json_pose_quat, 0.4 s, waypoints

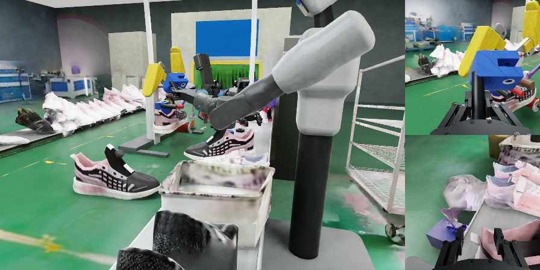R 234 157 125, -41 87 -26, 91 42 -4, 42. L 485 291 250, 80 -58 16, -59 -81 0, 17. Camera 146 1144 328, 27 -93 -25, -96 -28 1
{"right": {"position": [0.234, 0.157, 0.125], "rotation": [0.519, -0.439, -0.662, -0.315], "gripper": 0.042}, "left": {"position": [0.485, 0.291, 0.250], "rotation": [0.235, 0.617, -0.202, 0.723], "gripper": 0.017}}

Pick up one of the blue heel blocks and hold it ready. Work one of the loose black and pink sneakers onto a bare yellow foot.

{"right": {"position": [0.225, 0.173, 0.093], "rotation": [0.522, -0.439, -0.661, -0.313], "gripper": 0.037}, "left": {"rotation": [0.234, 0.617, -0.202, 0.724], "gripper": 0.000}}
